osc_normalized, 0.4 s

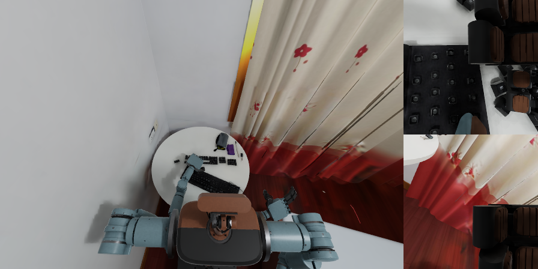R 276 -411 142, 78 1 -62, -4 100 -2, 144, tips -79 -43 124, -125 -204 92, -100 -217 86, -14 -82 62, 6 -92 53. L 506 106 30, -8 28 -96, 100 -1 -8, 41, tips -73 77 105, -77 126 112, -55 140 112, -12 82 61, 8 92 54. Camera -103 67 1176, 64 1 -77, 3 -100 1

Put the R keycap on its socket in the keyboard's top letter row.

[0.000, 0.000, 0.000, 0.000, 0.000, 0.000, -0.99, 0.000, 0.000, 0.000, 0.000, 0.000, 0.000, 0.000, 0.000, 0.000, 0.000, 0.000, 0.000, 0.000, 0.000, 0.000, -0.004, -0.083, -0.012, -0.009, 0.009, -0.150, 0.46, 0.000, 0.000, 0.000, 0.016, -0.039, -0.013, 0.000, 0.000, 0.000, 0.000, 0.000, 0.000, 0.000, 0.000, 0.000]
